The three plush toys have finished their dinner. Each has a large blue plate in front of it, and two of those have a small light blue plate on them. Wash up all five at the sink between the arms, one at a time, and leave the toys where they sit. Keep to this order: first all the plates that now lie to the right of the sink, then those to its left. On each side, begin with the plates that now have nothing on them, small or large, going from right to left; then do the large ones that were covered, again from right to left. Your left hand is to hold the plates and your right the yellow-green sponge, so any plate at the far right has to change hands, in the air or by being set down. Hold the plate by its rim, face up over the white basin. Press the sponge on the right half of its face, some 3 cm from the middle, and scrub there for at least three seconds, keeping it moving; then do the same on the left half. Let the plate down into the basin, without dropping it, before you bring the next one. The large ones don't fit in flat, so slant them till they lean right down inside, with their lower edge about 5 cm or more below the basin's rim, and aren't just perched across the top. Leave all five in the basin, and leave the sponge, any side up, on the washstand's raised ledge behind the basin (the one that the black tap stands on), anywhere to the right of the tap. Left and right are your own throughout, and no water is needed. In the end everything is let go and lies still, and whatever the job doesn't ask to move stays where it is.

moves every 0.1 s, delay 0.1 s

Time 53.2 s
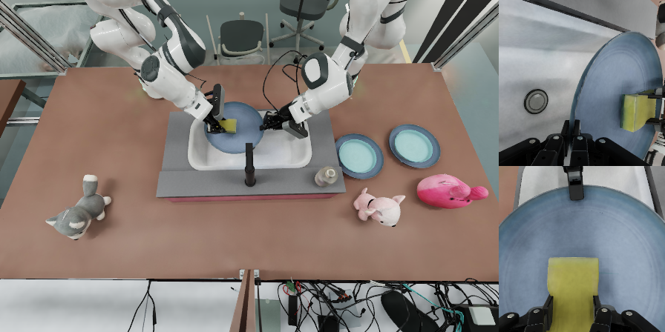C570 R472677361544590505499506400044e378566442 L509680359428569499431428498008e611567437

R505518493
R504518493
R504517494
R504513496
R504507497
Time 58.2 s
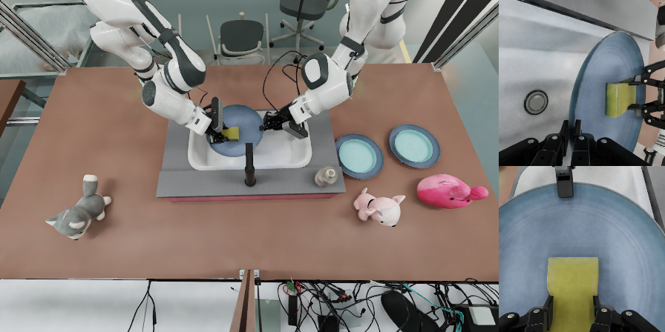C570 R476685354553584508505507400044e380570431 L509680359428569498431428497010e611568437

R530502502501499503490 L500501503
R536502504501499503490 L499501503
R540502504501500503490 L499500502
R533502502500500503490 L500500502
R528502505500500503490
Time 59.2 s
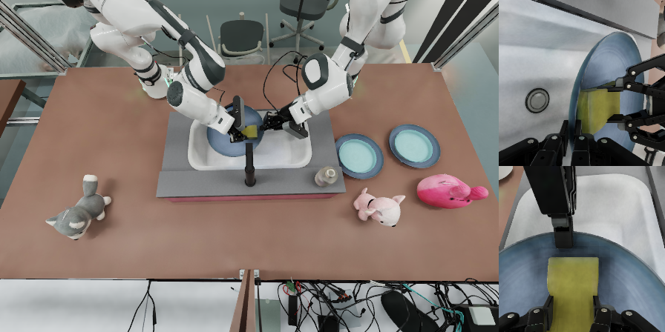C570 R495684358555583510506508400044e385574425 L510681360428570500430428497011e611568437

R478504525500500503490 L497496498
R471504515 L498495495
R474504500 L499495493
R477505487 L501496493
R487505484 L502498495
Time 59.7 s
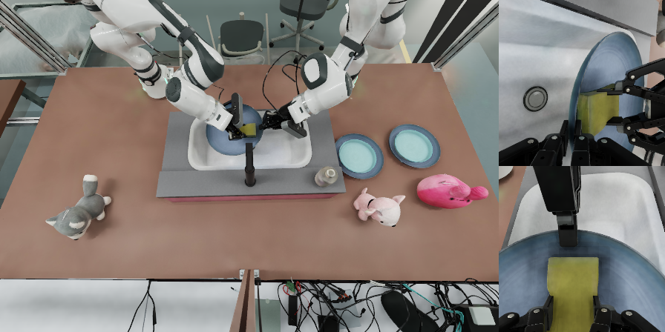C570 R493684358555583508505507400044e385573426 L509680360428569500431428498011e611568437

R496506482501499502490 L502500498
R505507493501498503490 L502502500
R510508503501498503490e509506494 L501503503
R507508519501498503490e507500505 L499503506
R505507532501498503490 L498502507
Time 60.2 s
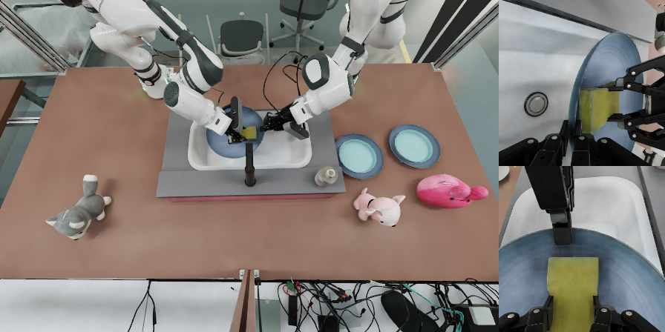C570 R494684355556583509505507400044e385574425 L510680358428569498431428497011e612568437

R496506536 L497501506
R486505538 L497499503
R479504527 L497496500
R474504517 L498495497
R477505501500498502490 L500496494
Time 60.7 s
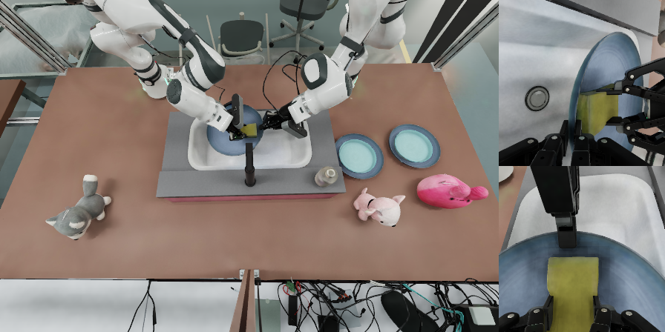C570 R494685360556582509505508400044e386574426 L509681361428570500430428498011e611568437

R479506488 L502497493
R487507484 L503498495
R495508481 L503500497
R503509492 L503502500
R509510502501498502490 L502504503
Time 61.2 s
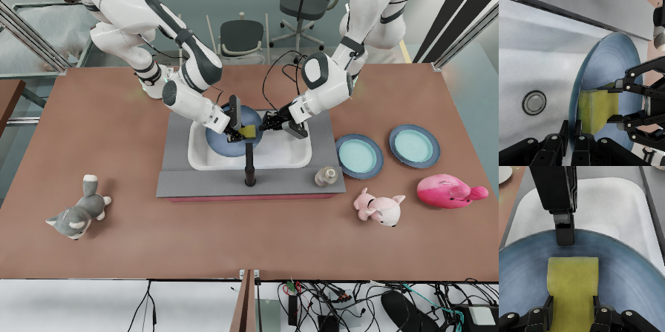C570 R493683355558581509505508400044e385574426 L509679358428569498431428497011e611568437

R506510518500498503490 L500504506
R504508531500498503490 L498503507
R496508535 L497501506
R486508537 L498500504
R479507527501499502490 L497497501
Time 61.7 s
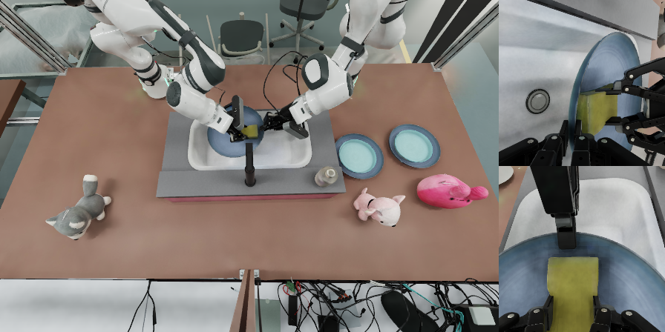C570 R495685358558581509505508400044e386574425 L510682360428570500430428497011e611568437

R473506516 L498495497
R476506501 L500495494
R479507488 L502496493
R487508483501499502490 L503498494
R494509480 L503500496
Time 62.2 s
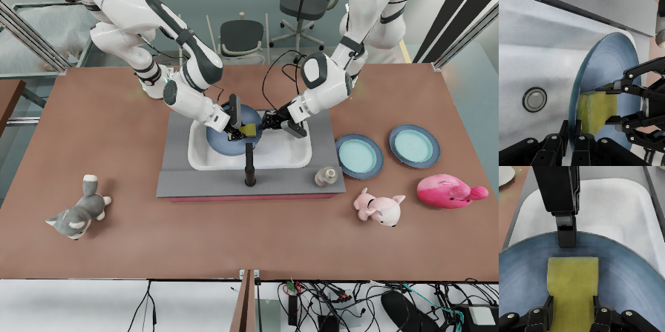C570 R493684357559580509504507400044e385573427 L508680359428569499431428498011e611568437

R488488491501498503490 L503502500
R479467501500498503490 L502504503
R478468504500498504490 L501504506
R479473506499498504490 L501507507
R482481507499498505490 L502510507
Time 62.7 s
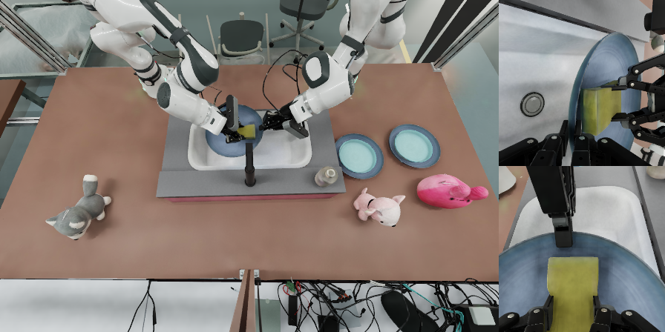C570 R492679354560579510505509401044e384573427 L509678358427568498432427498011e612567438

R484490508499499505490 L503512506
R485495508500499505490 L504511504
R485496507500500505490 L503509502
R486495506500500505490 L501506500
R488495505499500503490 L500503498
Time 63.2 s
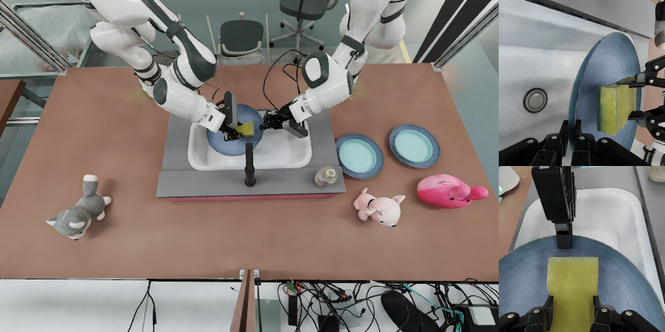C570 R490676355558581511506509401044e382571429 L510680360428569499431428498011e612567438

R493496504 L499502497
R496498503 L499501497
L499501497
R502502499 L499500497
R503502498 L499500497
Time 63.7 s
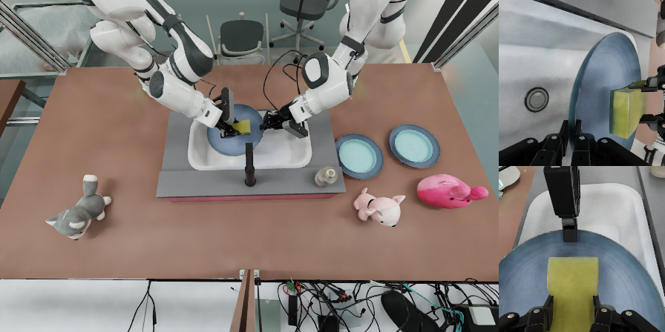C570 R487675357557582510506508400044e381570432 L510680360428570500431428497011e612567438

R503501498 L498499497
R503501498 L498499497
R503501498 L498499497
R503501498 L499499497
R503501498 L499500498
R503501498
R504501498
R504501498
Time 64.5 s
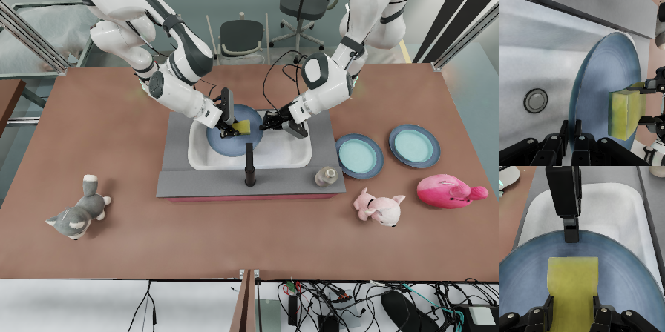C570 R487675357557582510506508401044e381570432 L509680359428569499431428497011e611568437

R503501498
R503500497
R503500497
R502499498
R501500499
hold
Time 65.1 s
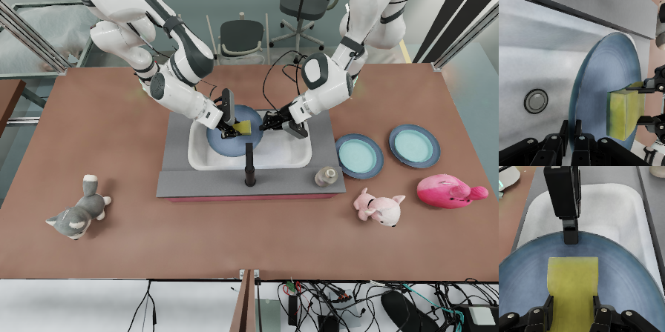C570 R488675356557582510506508401044e381570432 L509680359428569499431428497011e611568437

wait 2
R491488502499500502490 L497501494495503500490
R482476503498501504490 L493502487491506500490
R473465506498501506490 L490503482487508500490
R473465509499501506490 L490505484489508500490
R468461513499501506490 L489507482488509500490
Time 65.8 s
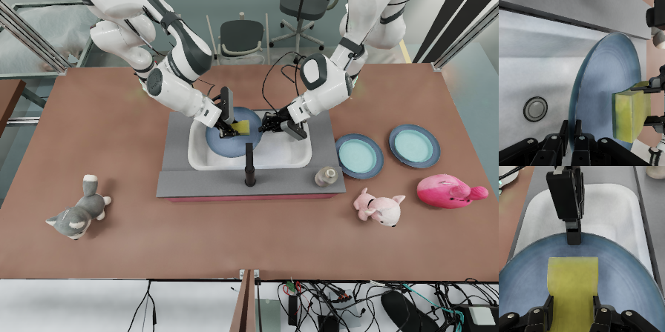C570 R485669355555583509506506400044e380569435 L508680356428569496430428507011e610568435

R465460514498502507490 L488508480486510500490
R463463515498502507490 L487507479485510500490
R469474514499502506490 L486511477482512500490
R476486514500502504490 L484515476479513500490
R482496512501502503490 L485523477478515499490
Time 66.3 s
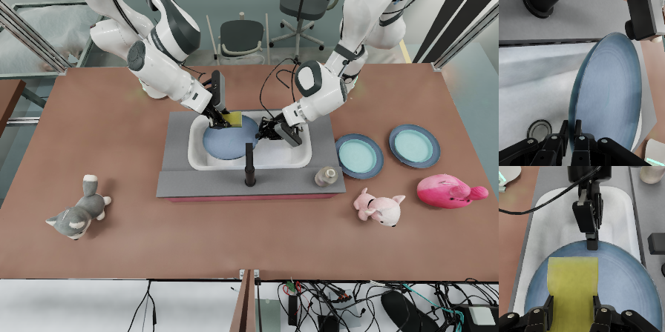C570 R479658356551586506506504400044e377566443 L504682349428569493432432526011e607571430

R485501510501501503490 L485529479477515499490
R486501509 L487536483481513499490
R487499508 L489538486484511500490
R489498508 L492529491490507500490
R492496507 L494525493494504500490
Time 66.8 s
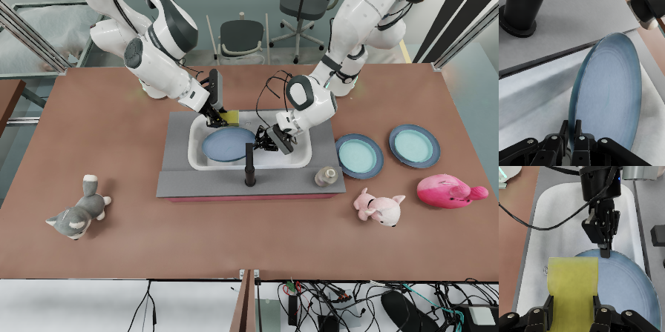C570 R476658358549587507505505400044e376565445 L501695343427567488438442553011e602577420

R496497506 L496520495496503500490
R499498504 L497517497497502500490
R501500502 L498516498497502501490
R503501500 L498513499
R503502499 L499511499
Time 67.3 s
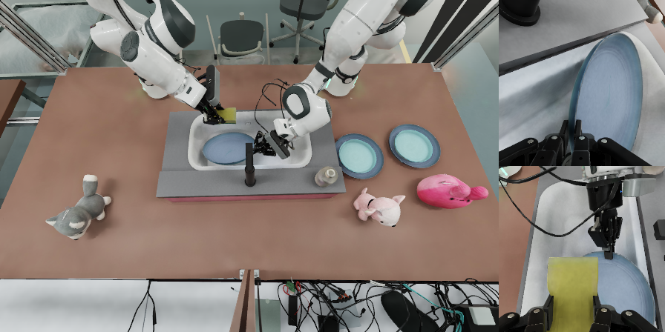C570 R474657360548587506505504400044e375565448 L500702342427567487438443555011e599581415

R503502498 L499510499
R503502498 L499509499
R503501497 L499509499
R503501497 L500510499
R503501497 L500508499
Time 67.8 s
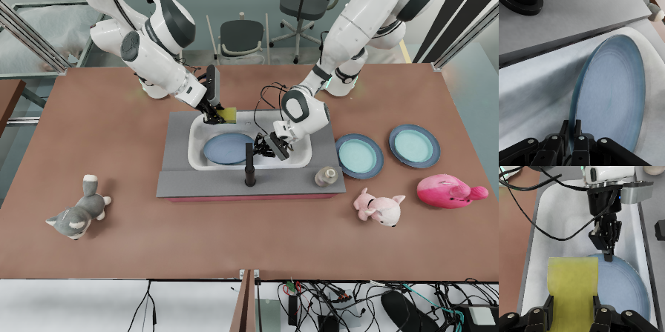C570 R474657360548587506505505400044e375565448 L500705342427567487439443555011e599583413

R503501497 L500505499
R503501497 L500503498
R503501497
R503500497
R503499497
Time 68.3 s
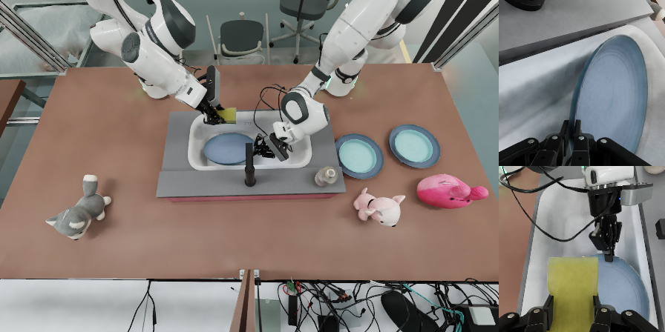C570 R474658360548587507505505400044e375565448 L500707342427567487439444556010e598584412

R503498497
R502499498
hold
hold
hold
